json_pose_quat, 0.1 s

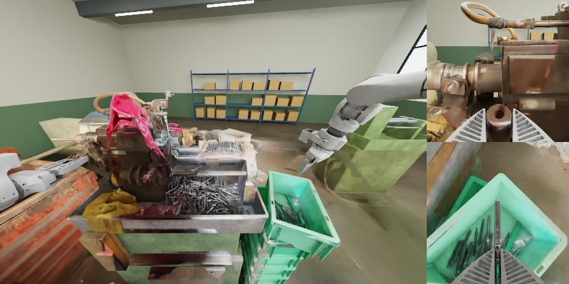R 539 -422 -44, 24 4 -97, 42 -90 7, 4. L 461 577 77, 99 0 -15, 0 -100 -1, 29. Base. Camera 58 24 359, 89 1 -45, 1 -100 0
{"right": {"position": [0.539, -0.422, -0.044], "rotation": [0.007, 0.968, 0.220, 0.124], "gripper": 0.004}, "left": {"position": [0.461, 0.577, 0.077], "rotation": [0.003, -0.759, 0.001, -0.652], "gripper": 0.029}, "base": [0.000, 0.000, 0.000]}

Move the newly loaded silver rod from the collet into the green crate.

{"right": {"position": [0.533, -0.431, -0.050], "rotation": [0.008, 0.969, 0.215, 0.120], "gripper": 0.000}, "left": {"position": [0.459, 0.577, 0.075], "rotation": [0.002, -0.760, 0.000, -0.650], "gripper": 0.000}}
